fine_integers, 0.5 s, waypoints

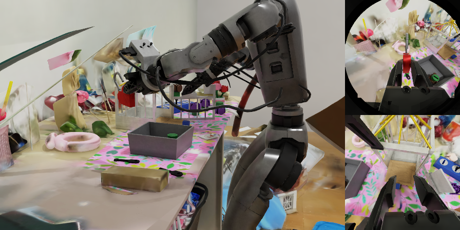R 243 -57 114, 76 14 -64, 13 -99 -6, 36. L 284 314 186, 77 -49 -42, -54 -84 0, 16. Camera -66 1226 368, 26 -94 -24, -96 -26 0
24331,-5682,11425,-27472,-1333,-12782,3646,28390,31444,18577,23280,-6786,14828,1595

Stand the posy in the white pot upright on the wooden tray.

24473,-16527,18170,-24421,2010,-19103,5447,28350,31383,18567,23265,-6758,14845,0
